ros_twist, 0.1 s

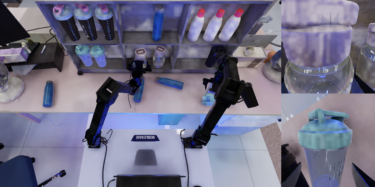R 326 -459 74, -26 -3 -97, 43 89 -14, 87. L 532 31 139, 100 -10 2, -10 -100 -1, 85. Camera -162 25 952, 47 1 -88, 0 -100 -1

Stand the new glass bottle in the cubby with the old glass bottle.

right_twist: {linear: {x: -0.009, y: -0.003, z: -0.038}, angular: {x: 0.00, y: -0.03, z: -0.01}}
right_gripper: {position: 0.087}
left_twist: {linear: {x: 0.054, y: 0.005, z: -0.003}, angular: {x: 0.01, y: 0.02, z: 0.03}}
left_gripper: {position: 0.044}
